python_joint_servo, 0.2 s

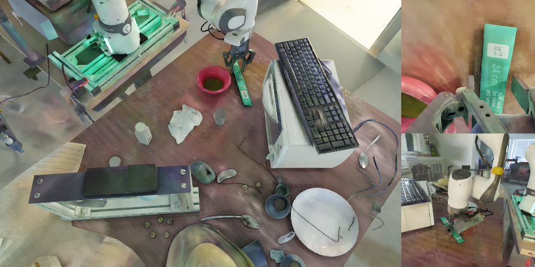R joints 41 36 -8 -132 -39 167 110, 412 260 18, 14 -17 -98, 63 78 -5, 49. Camera 812 -442 965, -30 34 -89, 76 65 -1
arm.servo_j([0.708, 0.636, -0.139, -2.296, -0.684, 2.907, 1.928])
arm.gripper.move(0.049)

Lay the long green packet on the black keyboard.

arm.servo_j([0.708, 0.640, -0.138, -2.297, -0.685, 2.924, 1.931])
arm.gripper.move(0.050)
